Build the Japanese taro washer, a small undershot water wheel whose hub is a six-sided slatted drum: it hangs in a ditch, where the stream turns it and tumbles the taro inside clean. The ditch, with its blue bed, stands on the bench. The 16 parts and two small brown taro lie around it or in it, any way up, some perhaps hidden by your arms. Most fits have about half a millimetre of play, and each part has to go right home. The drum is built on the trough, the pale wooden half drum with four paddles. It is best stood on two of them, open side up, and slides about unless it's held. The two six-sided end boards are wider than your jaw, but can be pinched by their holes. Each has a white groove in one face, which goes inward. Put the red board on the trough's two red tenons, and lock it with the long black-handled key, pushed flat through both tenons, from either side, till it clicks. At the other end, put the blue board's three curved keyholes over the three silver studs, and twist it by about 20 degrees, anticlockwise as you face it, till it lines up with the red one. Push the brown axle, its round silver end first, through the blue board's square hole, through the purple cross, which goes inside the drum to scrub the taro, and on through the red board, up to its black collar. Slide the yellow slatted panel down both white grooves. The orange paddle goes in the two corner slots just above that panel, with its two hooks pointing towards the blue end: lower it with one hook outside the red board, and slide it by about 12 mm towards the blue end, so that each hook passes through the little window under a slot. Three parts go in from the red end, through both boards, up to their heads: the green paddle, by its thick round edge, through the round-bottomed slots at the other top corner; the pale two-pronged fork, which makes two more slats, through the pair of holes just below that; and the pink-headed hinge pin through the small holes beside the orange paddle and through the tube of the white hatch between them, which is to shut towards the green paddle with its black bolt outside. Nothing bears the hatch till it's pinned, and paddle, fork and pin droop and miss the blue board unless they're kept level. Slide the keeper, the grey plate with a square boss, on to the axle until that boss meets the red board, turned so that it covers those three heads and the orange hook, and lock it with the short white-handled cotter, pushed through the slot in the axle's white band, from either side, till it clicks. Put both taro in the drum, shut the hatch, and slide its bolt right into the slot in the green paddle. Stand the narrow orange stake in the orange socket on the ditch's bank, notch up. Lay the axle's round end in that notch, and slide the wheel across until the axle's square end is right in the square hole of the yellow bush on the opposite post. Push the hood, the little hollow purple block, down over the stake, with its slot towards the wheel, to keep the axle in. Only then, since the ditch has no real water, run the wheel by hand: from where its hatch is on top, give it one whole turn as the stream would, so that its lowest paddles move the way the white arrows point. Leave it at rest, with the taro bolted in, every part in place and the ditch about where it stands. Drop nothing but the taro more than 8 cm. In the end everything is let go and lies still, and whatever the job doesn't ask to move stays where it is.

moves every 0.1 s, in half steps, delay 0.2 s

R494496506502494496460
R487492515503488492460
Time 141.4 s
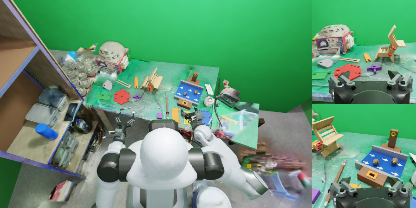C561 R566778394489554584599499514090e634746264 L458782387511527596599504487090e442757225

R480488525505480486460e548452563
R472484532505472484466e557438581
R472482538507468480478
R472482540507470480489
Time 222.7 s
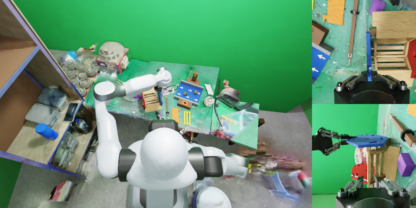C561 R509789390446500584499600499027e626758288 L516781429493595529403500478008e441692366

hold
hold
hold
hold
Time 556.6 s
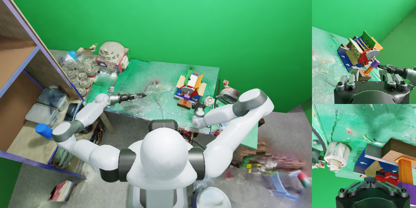C561 R589790418514556582401515507000e626673344 L491771416596514524527430434049e390723319

R506510508
R506512508e523532481
R508514507e528538474
R510510503
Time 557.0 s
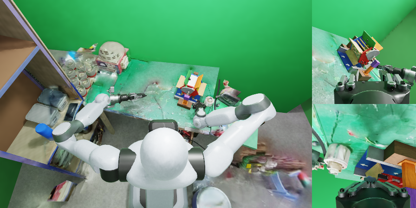C561 R590793419514556582401515506000e631678341 L491771416596514524527430434049e390723319

hold
hold
hold
hold
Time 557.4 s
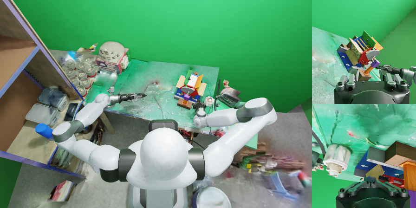C561 R591794420514556582401515507000e634682338 L491771416596514524527430434049e390723319

R509500515
R516500533
R521498543
R521494545e511514487
R516484529e519510477
R513478509502500500500
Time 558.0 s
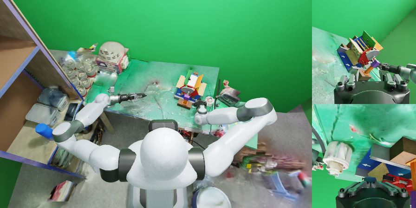C561 R594794427514556582401515506000e635683337 L491771416596514524527430434049e390723319

R506470500
R504464498
R502450498
R498440500
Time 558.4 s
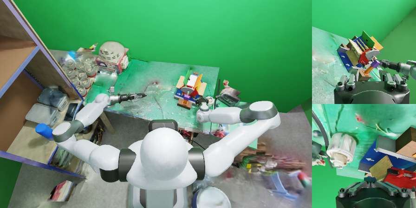C561 R597790428514556582401516506000e638682333 L491771416596514524527430434049e390723319

R492432504
R487432509e514482471
R475434514502502502500
R467434516502504502500
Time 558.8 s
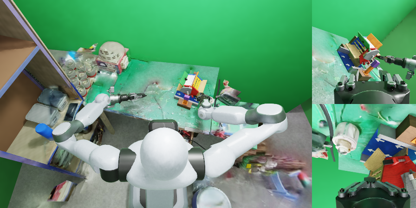C561 R596777428514557581401516506000e640677327 L491771416596514524527430434049e390723319

R457440521502504500500
R451444523502506500500
R445454525502506500500
R442460528504506500500
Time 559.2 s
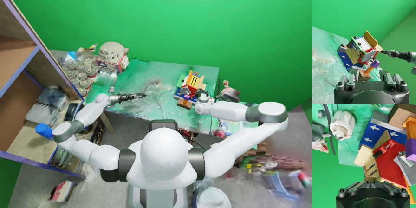C561 R589767431518557580402516511000e637674330 L491771416596514524527430434049e390723319

R440472528502508502500
R438482528502508502500
R436494528502506500500
R438504526500508500500
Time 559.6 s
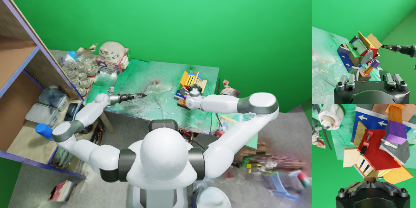C561 R579761435522556580403515516000e629671340 L491771416596514524527430434049e390723319

R440514526500508500500
R440522526500508500500
R445532523500508500500
R449538521500506500500
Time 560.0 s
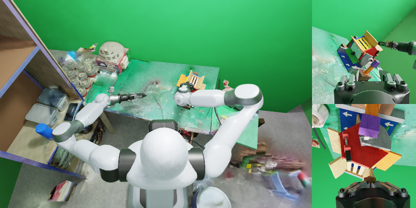C561 R567763440527556578404516522000e616672352 L491771416596514524527430434049e390723319

R457548517500506500500e430516540
R463552514500506502500e430516536
R473558512
R481562509500504500500
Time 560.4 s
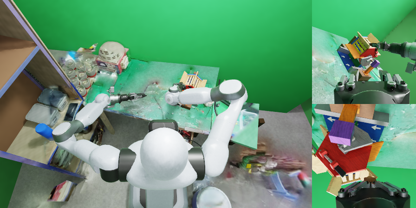C561 R556772445531556577405515527000e602678362 L491771416596514524527430434049e390723319

R488560505
R494554502
R502542500
R502534498
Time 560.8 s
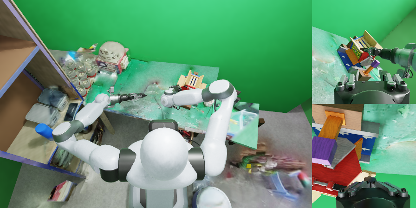C561 R553783446532556577405515529000e595684366 L491771416596514524527430434049e390723319

R495506484
R488484471
R486468463
R489462461
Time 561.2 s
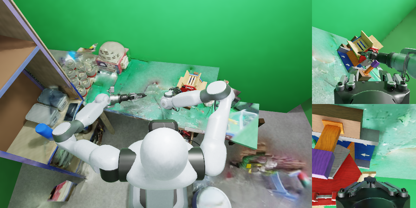C561 R553785443533556576406515529000e594685366 L491771416596514524527430434049e390723319

R511458455500494500500
R531454452500492500500
R549462451500492500500e554444465
R549470455500490500500e556448460
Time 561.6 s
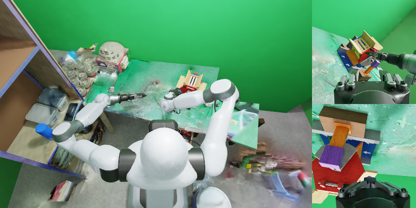C561 R554778436531556577405515527000e597679364 L491771416596514524527430434049e390723319

R546478463500490500500
R550490467500490500500
R560498466498490500500
R566502466498492498500
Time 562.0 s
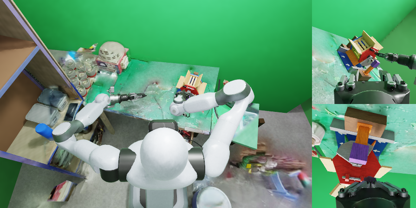C561 R564772428524555580403515520000e611671355 L491771416596514524527430434049e390723319

R564506470500492498500
R564512470498490500500e578510433
R556512474498492500500e572516435
R551528479500494502500
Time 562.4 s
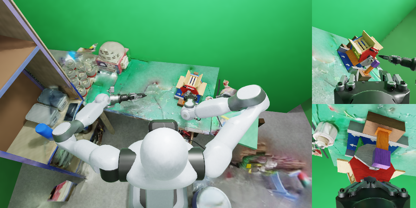C561 R577773422519555581402516512000e623669345 L491771416596514524527430434049e390723319

R547542485500494500500
R539538487
R526536494498498500500e521530485
R518540501e521538487
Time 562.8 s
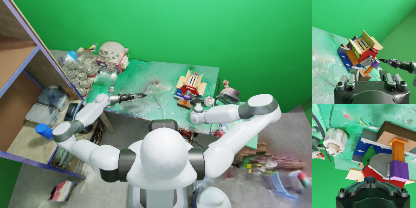C561 R587779419516556582402516509000e633674337 L491771416596514524527430434049e390723319

R524544498
R512532501
R510524501500498500500
R506514500e513520489
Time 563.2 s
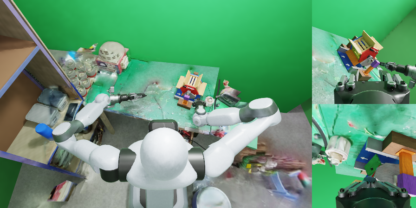C561 R590786419515556582401515508000e636679335 L491771416596514524527430434049e390723319

R508514499e515524485
R506514500
R506514500
R506514502
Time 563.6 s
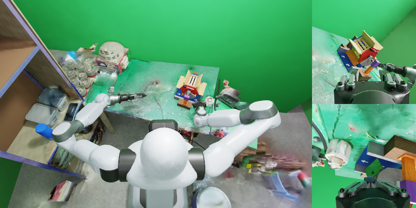C561 R591789419514556582401515506000e637682334 L491771416596514524527430434049e390723319

R504514502
R504514500e509518489
R502508500e511516487
R504504500
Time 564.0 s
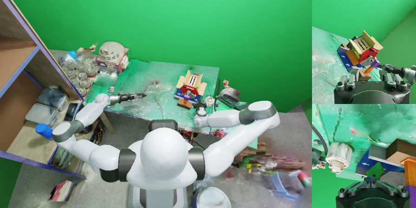C561 R592792420514556582401515506000e637684334 L491771416596514524527430434049e390723319

hold
hold
hold
R507500516
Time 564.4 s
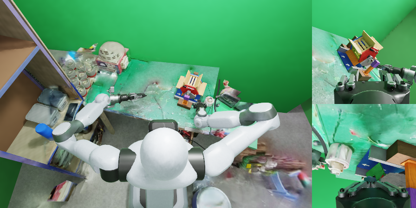C561 R592793419514556582401515507000e638686333 L491771416596514524527430434049e390723319

R514500533
R519496545
R517494547
R514482529502498500500e509498487
R511472511e516494475
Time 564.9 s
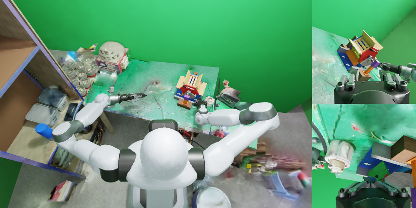C561 R595793425514556581401515506000e638685333 L491771416596514524527430434049e390723319

R508466501
R500460500
R498446502
R494436502
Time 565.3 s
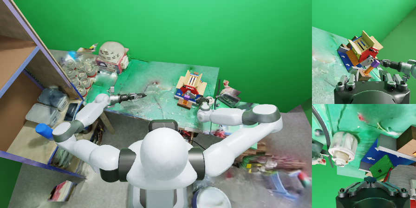C561 R597788428514556582401516506000e640684329 L491771416596514524527430434049e390723319

R484430507
R479430511502502502500
R469434518502504502500
R463436520502506500500
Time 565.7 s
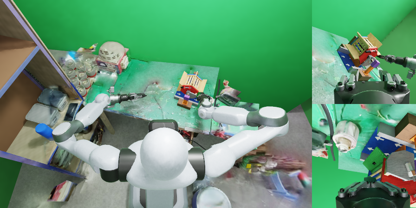C561 R596777428514557581401515506000e642680325 L491771416596514524527430434049e390723319

R451442523504506500500
R447448525504506500500e472490540
R442460528502506500500e465494550
R440470528502506500500
